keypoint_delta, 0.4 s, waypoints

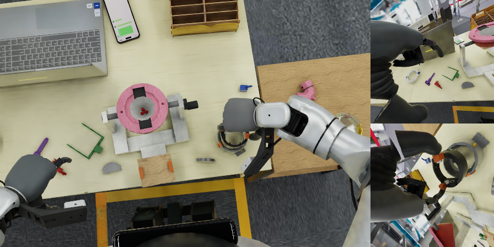R 142 1135 217, 2 99 12, -94 -2 34, 70, tips 75 72 134, 79 152 144, 46 91 76, 21 106 83, 1 113 79. L -289 1002 66, 14 99 0, -21 3 -98, 99, tips 69 -54 120, 64 -176 124, 32 -104 59, 13 -114 66, -8 -116 61. Camera 1233, 0 98 20, 100 0 0

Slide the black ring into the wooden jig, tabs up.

R492494498458499514539501485t500500500i500500500 L500507502522493494512501487t500500500i500500500
